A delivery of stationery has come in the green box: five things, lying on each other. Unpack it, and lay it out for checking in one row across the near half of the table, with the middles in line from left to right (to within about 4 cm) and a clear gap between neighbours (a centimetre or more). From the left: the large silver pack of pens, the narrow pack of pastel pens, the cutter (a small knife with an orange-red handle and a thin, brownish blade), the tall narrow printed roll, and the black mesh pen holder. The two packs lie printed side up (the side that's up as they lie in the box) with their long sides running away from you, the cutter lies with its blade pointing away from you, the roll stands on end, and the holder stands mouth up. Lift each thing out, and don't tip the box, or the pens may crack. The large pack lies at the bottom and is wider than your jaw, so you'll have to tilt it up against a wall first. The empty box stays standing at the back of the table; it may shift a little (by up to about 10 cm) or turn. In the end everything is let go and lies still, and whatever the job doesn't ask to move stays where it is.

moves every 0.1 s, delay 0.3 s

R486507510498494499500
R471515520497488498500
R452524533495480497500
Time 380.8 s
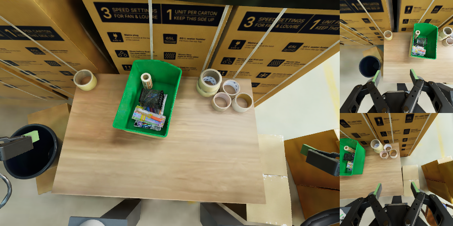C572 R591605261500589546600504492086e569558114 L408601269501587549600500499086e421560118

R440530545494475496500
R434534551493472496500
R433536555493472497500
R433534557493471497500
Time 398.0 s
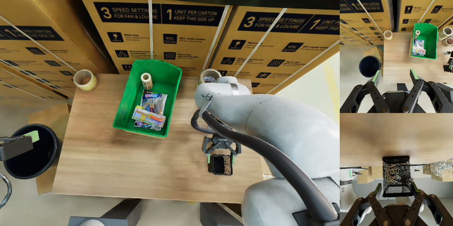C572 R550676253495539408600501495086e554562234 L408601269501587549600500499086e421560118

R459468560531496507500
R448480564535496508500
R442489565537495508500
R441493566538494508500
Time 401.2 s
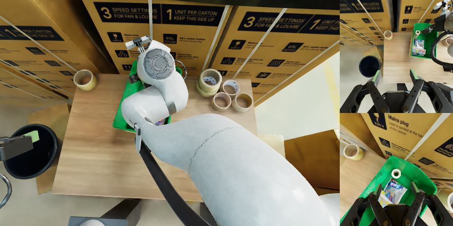C572 R474656343478587545589500545086e538557220 L408601269501587549600500499086e421560118

R501500498
R501500498
R501500498
R500510501500500500475
R499521503500500500474
R497532506500500500478
R496539509500500500488
R494542512
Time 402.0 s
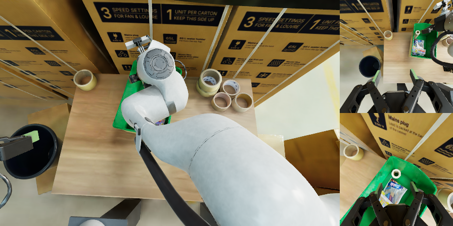C572 R474656343478587544589500545073e537558221 L408601269501587549600500499086e421560118

R492541514
R490537517
R490532517
R490525516
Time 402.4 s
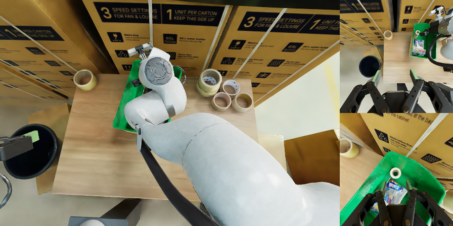C572 R474668344480588544589498545060e535562224 L408601269501587549600500499086e421560118

R490520515
R491517514
R491514513
R492513512
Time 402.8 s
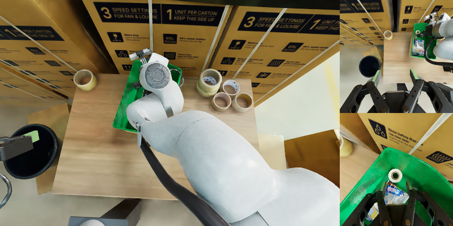C572 R473676347480588544589498545060e533568228 L408601269501587549600500499086e421560118

R492511511
R492510510
R492510510
R492511510
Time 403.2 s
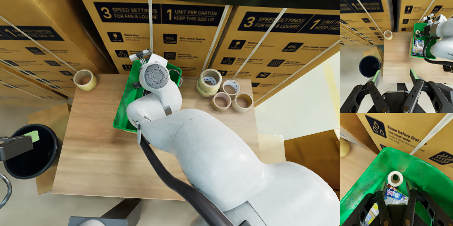C572 R472679349480588544589498545060e532571230 L408601269501587549600500499086e421560118

R493509509
R494507507
R494504506
R494503505
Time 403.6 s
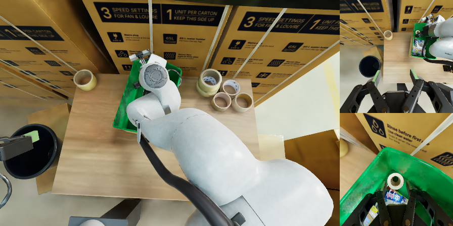C572 R471681350480587544589498545060e531574231 L408601269501587549600500499086e421560118

R495502505
R495503504
R496503504
R497503503
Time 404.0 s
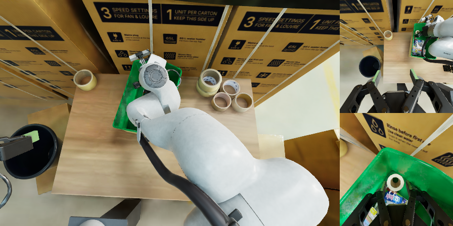C572 R471682351480587544589498545060e531575232 L408601269501587549600500499086e421560118

R498502502
hold
hold
hold
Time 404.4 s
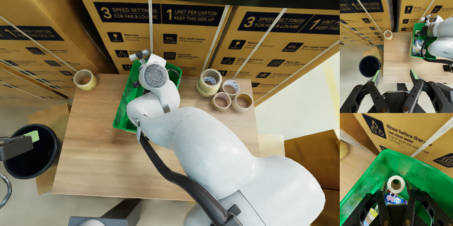C572 R470683352478587544590500545060e531576233 L408601269501587549600500499086e421560118

hold
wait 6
R501499498500500500460
R501499498500500500460
R501499498500500500460
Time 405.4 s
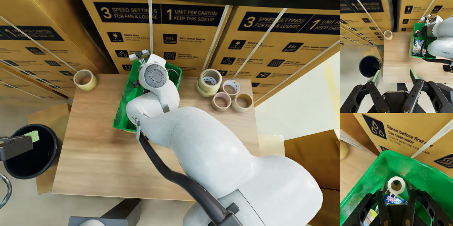C572 R470683352478587544589500545060e531577233 L408601269501587549600500499086e421560118

R501499498500500500460
R501500498500500500460
R501499498500500500460
hold
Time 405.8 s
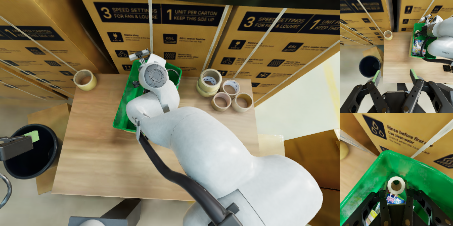C572 R470683352478587545589500545048e531577233 L408601269501587549600500499086e421560118

hold
hold
R500499498
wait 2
R500484498
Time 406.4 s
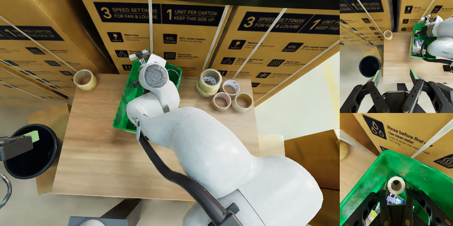C572 R470683352478587545589500545048e531576233 L408601269501587549600500499086e421560118

R501468498
R501449497
R502437495
R504431493
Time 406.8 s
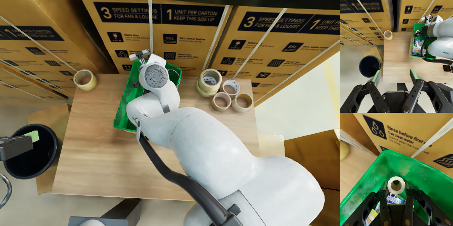C572 R470680352477586545589500545048e532574232 L408601269501587549600500499086e421560118

R505430491498500498490
R507433491498500497490
R507437492498500497490
R508448494498500496490
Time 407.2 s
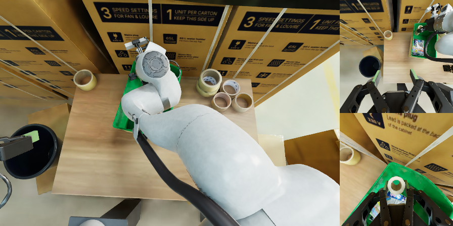C572 R469661352475585546589502545048e535566228 L408601269501587549600500499086e421560118

R508458495499501496490
R507476497499501496490
R506490499499501496490
R505499500499502496490
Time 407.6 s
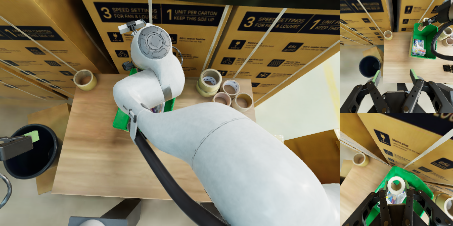C572 R469644350474586544589503546048e538559223 L408601269501587549600500499086e421560118

R505502502500502496490
R505502502500502496490
R505501503500502497490
R503500503500502498490
